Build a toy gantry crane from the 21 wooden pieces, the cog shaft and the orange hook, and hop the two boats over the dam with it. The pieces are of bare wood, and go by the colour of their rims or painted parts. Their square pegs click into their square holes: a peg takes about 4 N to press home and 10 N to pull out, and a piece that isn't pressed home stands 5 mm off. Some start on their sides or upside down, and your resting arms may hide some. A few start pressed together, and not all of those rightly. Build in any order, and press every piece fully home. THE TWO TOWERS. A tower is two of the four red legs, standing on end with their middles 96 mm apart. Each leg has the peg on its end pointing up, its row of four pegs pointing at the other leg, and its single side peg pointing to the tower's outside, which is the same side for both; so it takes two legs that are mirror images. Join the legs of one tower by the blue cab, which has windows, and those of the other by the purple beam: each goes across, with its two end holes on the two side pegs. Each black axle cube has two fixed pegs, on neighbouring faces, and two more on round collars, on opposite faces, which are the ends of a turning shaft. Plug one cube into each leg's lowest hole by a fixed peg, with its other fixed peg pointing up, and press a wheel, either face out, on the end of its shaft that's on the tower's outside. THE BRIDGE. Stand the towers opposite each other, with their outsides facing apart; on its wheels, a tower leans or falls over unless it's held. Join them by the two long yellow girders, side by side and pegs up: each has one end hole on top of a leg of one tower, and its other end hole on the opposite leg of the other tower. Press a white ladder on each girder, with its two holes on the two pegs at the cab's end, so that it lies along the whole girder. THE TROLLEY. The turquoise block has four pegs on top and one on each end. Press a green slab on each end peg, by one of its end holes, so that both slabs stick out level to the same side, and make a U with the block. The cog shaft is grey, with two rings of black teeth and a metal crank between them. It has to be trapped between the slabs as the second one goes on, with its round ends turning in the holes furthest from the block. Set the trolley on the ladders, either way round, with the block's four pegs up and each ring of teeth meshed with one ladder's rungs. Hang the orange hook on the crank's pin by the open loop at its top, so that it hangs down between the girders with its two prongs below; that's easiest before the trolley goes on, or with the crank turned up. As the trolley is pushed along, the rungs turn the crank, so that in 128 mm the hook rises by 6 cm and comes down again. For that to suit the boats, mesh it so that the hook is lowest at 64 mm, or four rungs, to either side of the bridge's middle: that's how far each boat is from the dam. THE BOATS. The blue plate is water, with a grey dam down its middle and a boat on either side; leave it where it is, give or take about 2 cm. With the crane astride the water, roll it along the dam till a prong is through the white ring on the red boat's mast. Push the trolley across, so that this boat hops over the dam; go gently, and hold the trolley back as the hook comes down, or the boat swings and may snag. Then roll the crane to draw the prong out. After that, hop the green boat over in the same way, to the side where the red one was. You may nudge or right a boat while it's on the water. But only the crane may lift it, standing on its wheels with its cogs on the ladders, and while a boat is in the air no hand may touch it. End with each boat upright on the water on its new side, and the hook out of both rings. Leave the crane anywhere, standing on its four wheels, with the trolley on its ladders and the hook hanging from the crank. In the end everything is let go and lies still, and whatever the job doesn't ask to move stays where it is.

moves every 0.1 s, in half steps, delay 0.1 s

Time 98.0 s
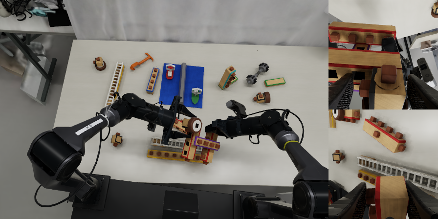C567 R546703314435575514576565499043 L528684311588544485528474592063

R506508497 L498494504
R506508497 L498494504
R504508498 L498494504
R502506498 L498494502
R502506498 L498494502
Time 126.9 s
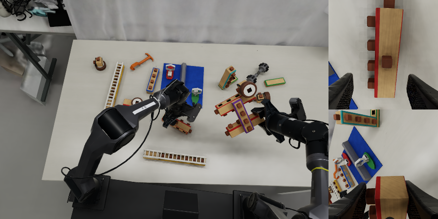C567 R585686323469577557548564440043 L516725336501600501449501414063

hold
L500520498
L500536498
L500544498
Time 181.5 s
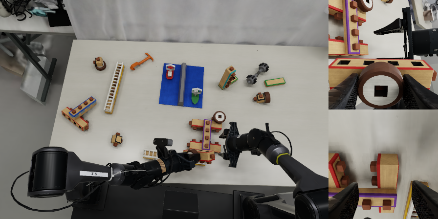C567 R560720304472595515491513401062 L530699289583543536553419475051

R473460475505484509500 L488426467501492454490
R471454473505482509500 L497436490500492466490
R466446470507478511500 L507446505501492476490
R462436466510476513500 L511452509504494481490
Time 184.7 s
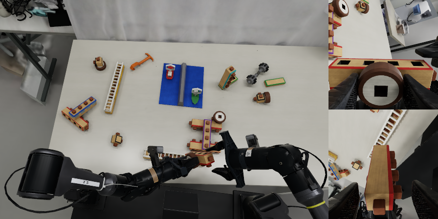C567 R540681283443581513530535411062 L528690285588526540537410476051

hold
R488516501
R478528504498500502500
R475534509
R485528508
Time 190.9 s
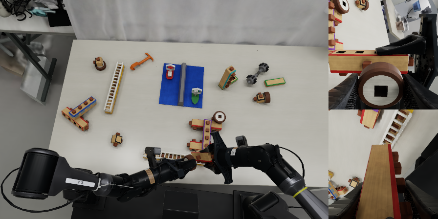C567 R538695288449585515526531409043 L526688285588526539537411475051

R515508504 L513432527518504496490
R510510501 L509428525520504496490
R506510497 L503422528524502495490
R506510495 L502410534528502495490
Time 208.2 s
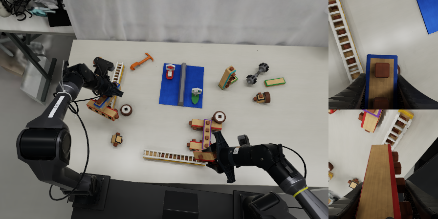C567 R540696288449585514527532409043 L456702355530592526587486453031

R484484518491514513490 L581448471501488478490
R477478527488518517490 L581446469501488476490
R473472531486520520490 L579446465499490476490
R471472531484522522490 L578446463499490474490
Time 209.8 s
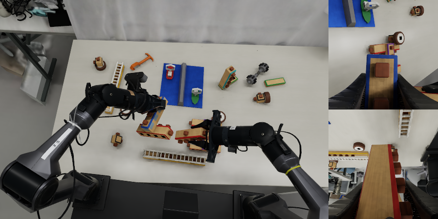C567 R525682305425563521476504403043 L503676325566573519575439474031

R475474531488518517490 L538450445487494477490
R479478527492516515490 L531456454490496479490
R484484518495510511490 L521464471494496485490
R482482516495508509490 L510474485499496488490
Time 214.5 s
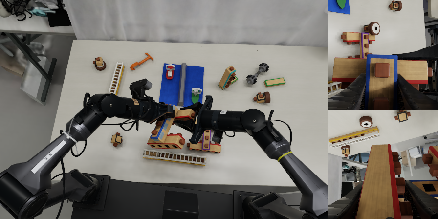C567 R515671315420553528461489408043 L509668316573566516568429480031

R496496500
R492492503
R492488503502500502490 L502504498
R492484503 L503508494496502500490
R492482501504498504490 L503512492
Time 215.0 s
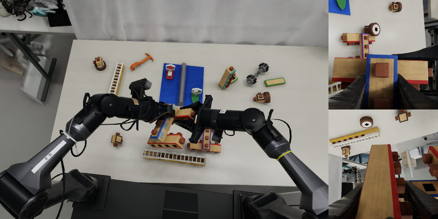C567 R515670316420554528461490408043 L509668317573566517568429480031

R492478501505498506490 L505516487494504503490
R492478501505498506490 L505516487494504503490
R492480501503500506490 L505514487494504503490
R492480501505500506490 L505514487494504503490
R492480501503500506490 L505514487494504503490
R492480499503498506490 L505514487494504503490
R492480499503498506490 L505514487494504503490
R492482499503500506490 L505514487494504503490
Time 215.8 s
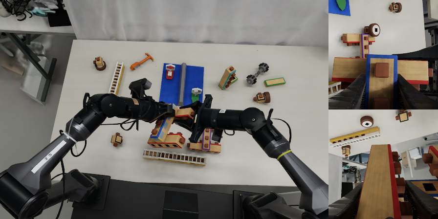C567 R515670316420553528461490408043 L509668317573566517568429480031

R494482501 L503514490494504503490
R496486500 L503514492494502503490
R496488500 L501512492
R496490498 L501510494
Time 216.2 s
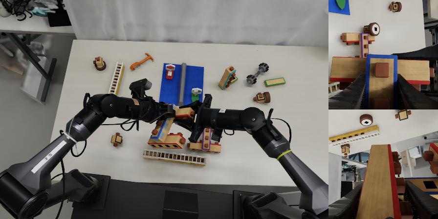C567 R514670316420553528462490408043 L509668316574566517568429480031

R498490498 L501510494
R498490500 L502510496
R498492500 L501510494
R498492500 L501510494
R498490498 L501510494
R498492500 L502510496
R498492500 L502510496
R498490500 L501510494
R498492500 L501510494
R498496500 L502506498498500500490
R500502500500500500490 L500500500500500500490
R502504500 L500498502502498500490
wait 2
L500500498500500500521
L500500498500500500521
L500500500500500500517
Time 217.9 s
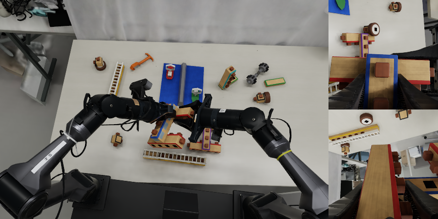C567 R513668316419551528462490408043 L510668315574566516568429480050

R506510499 L495498509
R506510499 L495498509
R506510499 L495498509
R506510499 L497498506
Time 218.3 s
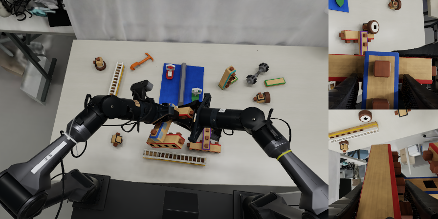C567 R513668316419551528463491408043 L510668315574566516568429481051

R504508500 L497498506
R504508500 L496498504
R504508500 L498498504
R502508498
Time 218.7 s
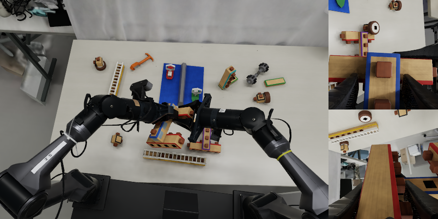C567 R514668316419551528462490408043 L509668316574566516568429481051

R502506498
hold
hold
hold
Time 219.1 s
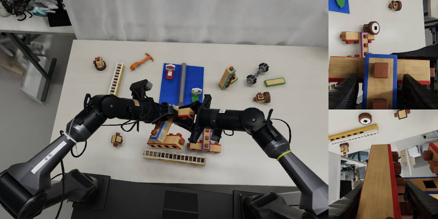C567 R514669316419552528462490408043 L509668316574566516568429481051

hold
L484484498
L469470493
R512500519515500494490 L458458489
R526500535531502490490 L454448485
R538500548545502485490 L466462488
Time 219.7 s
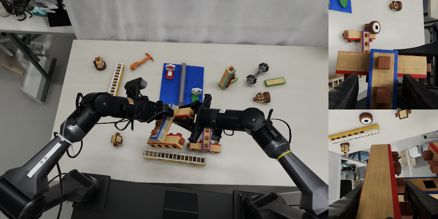C567 R515669317420552530462496407043 L504664315574566516568429482051

R544500553548504482490 L481478492
R546500553548504482490 L493490495
R548498551546506481490 L496492498
R552498548546506479490 L496492498
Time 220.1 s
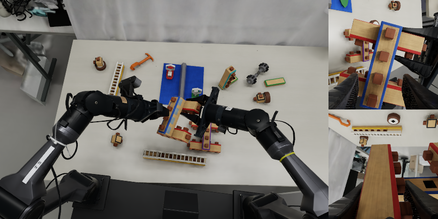C567 R522670325426550545462524411043 L502662314574566515568428482051

R554498548543506475490 L496492498
R558500546543506473490 L498494498
R559502544541506471490 L498496498
R563502541541506467490
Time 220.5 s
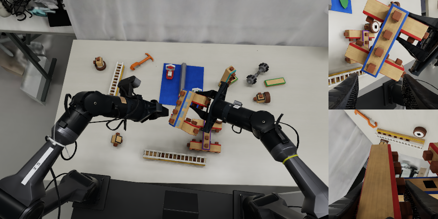C567 R531671332434548558465549420043 L502661314574566516568429481051

R565502541538506465490
R567502539536506464490
R566504535536506462490
R570504532534508460490
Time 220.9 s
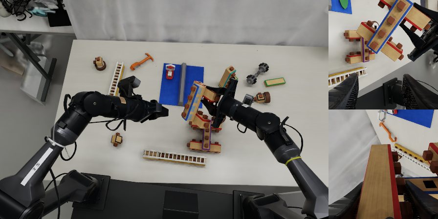C567 R541672338445547569474569433043 L501661314574566516568429481051

R572504530531508458490
R573506526529508456490
R575506524527508455490
R577514521523506451490
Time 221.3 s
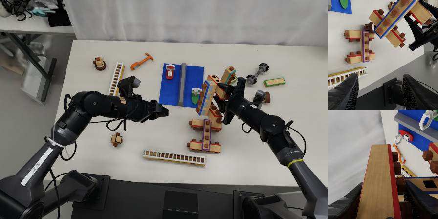C567 R552673342459546579489583446043 L501661314574566516568429481051

R579522521518506450490
R579534521512506448490
R579544519506506447490
R556534516502504464490
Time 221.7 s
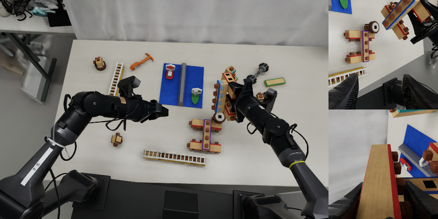C567 R564677345474548584510588453043 L501661314574566516568429481051

R556540512498502462490
R561548509497500458490
R549540508496500464490
R557544504493500460490
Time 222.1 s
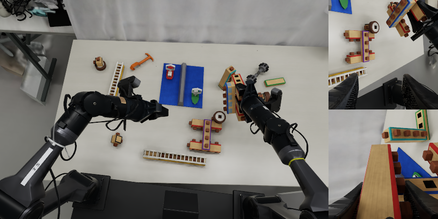C567 R573683346485553584525584451043 L501661314574566516568429481051

R563548503493500457490
R551538502494498464490
R556544498491498459490
R564548495489496455490
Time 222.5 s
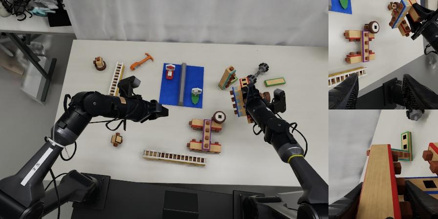C567 R580689346495557582537577448043 L501661314574566516568429481051

R552538496490498465490
R557542491488496461490
R563548487483494458490
R572556482478492450490
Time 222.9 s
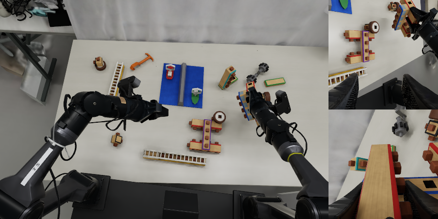C567 R588694344504562579548568445043 L501661314574566516568429481051

R578558475474492449490
R577556471472492449490
R575554467470492451490
R572554462466490454490
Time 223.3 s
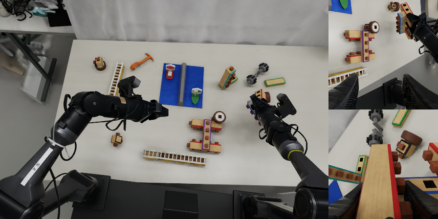C567 R599703340518568571564547439043 L501661314574566516568429481051

R570554458465488454490
R567554454463488456490
R563552455463488462490
R546540465473490471490
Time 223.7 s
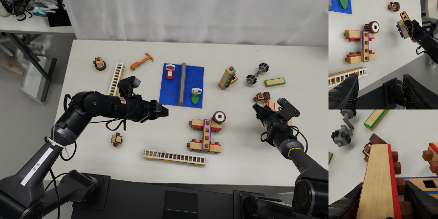C567 R611712333532575558575517437043 L501661314574566516568429481051

R533540474478492480490
R524542481482492484490
R520542486486492485490
R519538486488494487490
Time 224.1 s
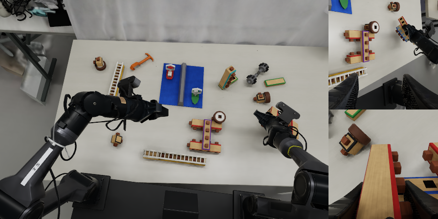C567 R614718330536577553578506438043 L501661314574566516568429481051

R515526490491496491490
R513520494493496491490
R511518495495496493490
R511520495495498493490
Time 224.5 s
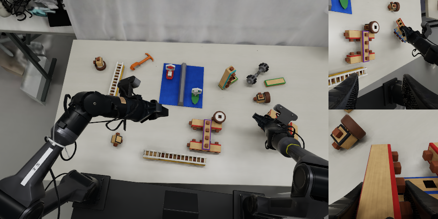C567 R615721329537578551579503439043 L501661314574566516568429481051

R510520497495496494490
R510518497495496493490
R510518497497496492490
R509516495497498492490
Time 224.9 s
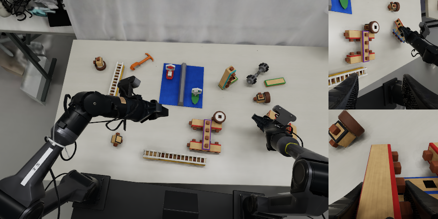C567 R615723329536578551579503439043 L501661314574566516568429481051

R510516497497498494490
R510512497495496494490
R508508497495496494490
R508506497495496493508
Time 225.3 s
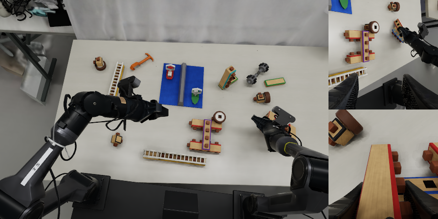C567 R615724329537578551579504438043 L501661314574566516568429481051

R508506497495496493500
R508506497495496494514
R508506497497496494508
R506506497497498494500
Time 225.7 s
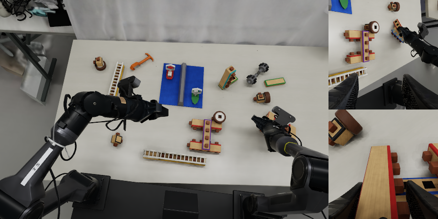C567 R616724329538577551579502439053 L501661314574566516568429481051

R504506498
R500508496
R498506496
R498504496
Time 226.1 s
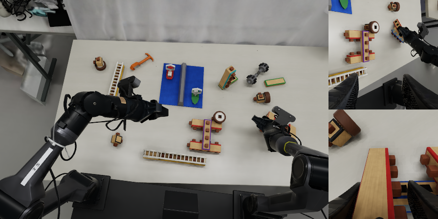C567 R616725329539577551580500439051 L501661314574566516568429481051

R498502498
R498502498
R498502498
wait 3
R490484487
R483464476
R479442478504500500500
R479426492510498501500
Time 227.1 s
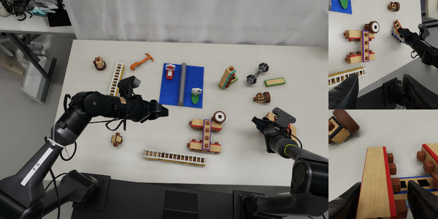C567 R615721325540577550579500438051 L501661314574566516568429481051

R486406520522498499520
R495390541534496496520
R497372563542496497510
R496362573546496499500
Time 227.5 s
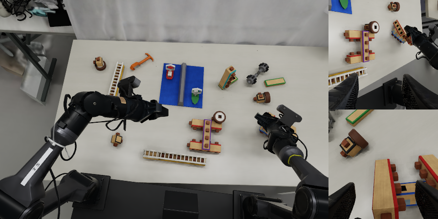C567 R614706329541569560579507439070 L501661314574566516568429481051

R480374591547492509500
R465390603544486517500
R453416600537482524500
R450438592527480523500
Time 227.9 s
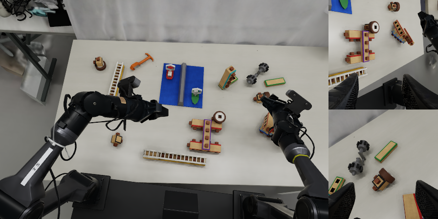C567 R611689343534556576580526446070 L501661314574566516568429481051

R449454584521482524500
R449460580515480526500
R447462579513480529500
R448466572511480525500
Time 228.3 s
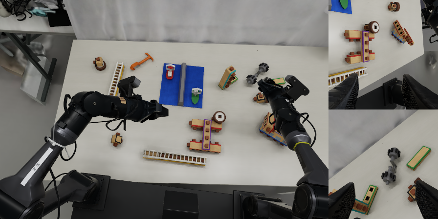C567 R603684356518553583579542456070 L501661314574566516568429481051

R446472571505480530500
R444476573502482534500
R452480558499486528500
R456492551489486527500
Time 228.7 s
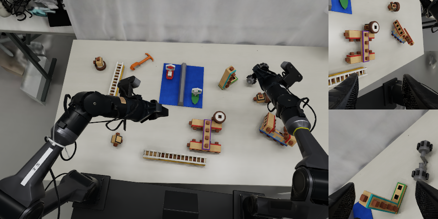C567 R595682366503553585575555463070 L501661314574566516568429481051

R456502551483486530500
R461516549473490531500
R472528539465494528500
R493536529460504523500
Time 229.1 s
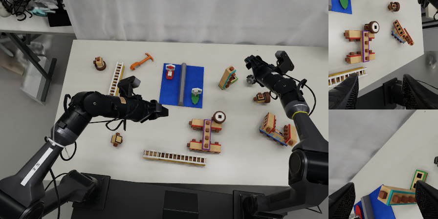C567 R587686376486563576565564459070 L501661314574566516568429481051

R510540519460512517500
R527540511459520511500
R539538508460524507500
R551534502464528502500
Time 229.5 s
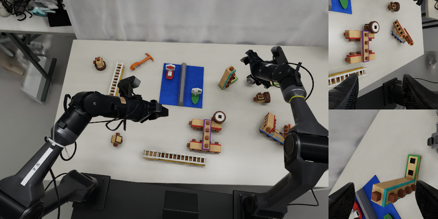C567 R588694378485577562557558442070 L501661314574566516568429481051

R558532499466532498500
R566528496467536494500
R570524494471538491500
R574518492474540487500
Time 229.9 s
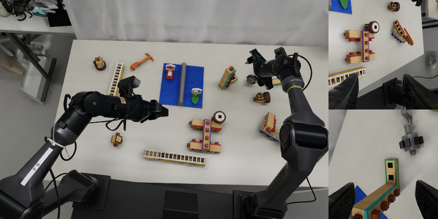C567 R597702378496589545543542420070 L501661314574566516568429481051

R576514491476542487500
R577510489480544484500
R577506487482546484500
R577504485484546482500
